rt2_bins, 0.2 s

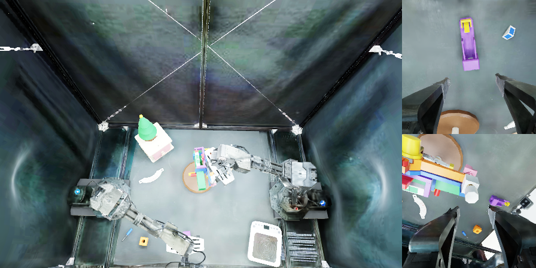R 44 -57 333, -5 3 -100, -86 -50 3, 35. L -203 61 131, 6 0 -100, -4 100 0, 60. Camera -217 19 1256, 44 -1 -90, 1 -100 2

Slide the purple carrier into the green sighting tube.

0 128 128 128 128 128 128 110 128 128 126 128 128 128 12
